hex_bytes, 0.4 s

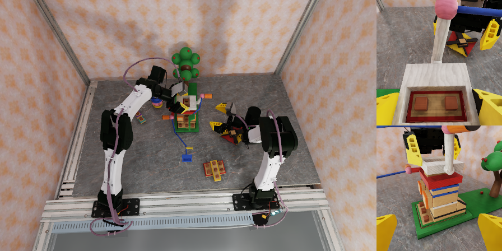R 132 830 562, -93 4 36, 36 1 93, 92. L -10 790 615, 86 51 1, 2 -1 -100, 78. Camera 956, 0 85 52, 100 0 0

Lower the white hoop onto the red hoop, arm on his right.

8008008008008008000207F980A8008008008009AF
